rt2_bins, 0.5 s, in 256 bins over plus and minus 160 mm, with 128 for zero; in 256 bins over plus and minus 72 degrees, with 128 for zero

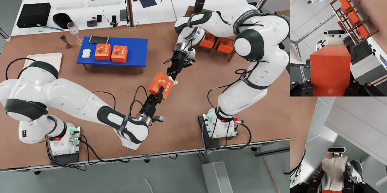R 172 -195 310, -89 44 -15, -35 -44 82, 37. L 108 -116 320, 84 -54 6, 35 45 -82, 50. Camera -320 -10 1136, 43 -3 -90, -10 -99 -2

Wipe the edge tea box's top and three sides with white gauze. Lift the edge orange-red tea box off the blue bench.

0 133 135 133 128 128 128 255 128 128 128 128 128 128 225
